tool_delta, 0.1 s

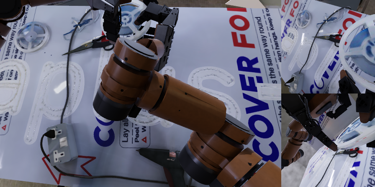R -40 421 356, -81 5 58, -6 -100 0, 21, tips -95 -80 143, -85 -99 142, -61 -115 139, -37 -91 43, -19 -109 35. L -86 399 349, -13 97 -19, 30 22 93, 123, tips -85 32 170, -163 188 129, -138 210 128, -37 91 42, -18 109 35. Camera 558, -7 97 25, 100 7 0

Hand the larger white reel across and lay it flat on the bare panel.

R500500504500500500479t498498498i500501497m511520485r500500499l500500500 L500500500500500500497t500500500i499501500m500500499r500500500l500500499
